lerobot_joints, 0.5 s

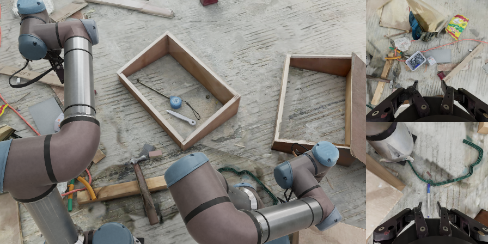R joints 25 -118 149 -120 -90 2, 221 -397 75, 0 0 -100, 92 40 0, 44. L joints 101 -76 73 -87 -89 70, 562 480 336, 0 0 -100, 86 51 0, 69. Camera -289 24 1305, 56 1 -83, 1 -100 0
{"right_j1.pos": 25.2, "right_j2.pos": -118.3, "right_j3.pos": 148.9, "right_j4.pos": -120.3, "right_j5.pos": -89.7, "right_j6.pos": 2.3, "right_grip.pos": 50, "left_j1.pos": 100.7, "left_j2.pos": -75.7, "left_j3.pos": 72.6, "left_j4.pos": -87.1, "left_j5.pos": -89.5, "left_j6.pos": 70.1, "left_grip.pos": 79}

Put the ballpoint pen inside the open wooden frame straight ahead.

{"right_j1.pos": 25.0, "right_j2.pos": -114.4, "right_j3.pos": 151.4, "right_j4.pos": -126.3, "right_j5.pos": -89.6, "right_j6.pos": 2.3, "right_grip.pos": 50, "left_j1.pos": 100.7, "left_j2.pos": -75.7, "left_j3.pos": 72.6, "left_j4.pos": -87.1, "left_j5.pos": -89.5, "left_j6.pos": 70.1, "left_grip.pos": 79}
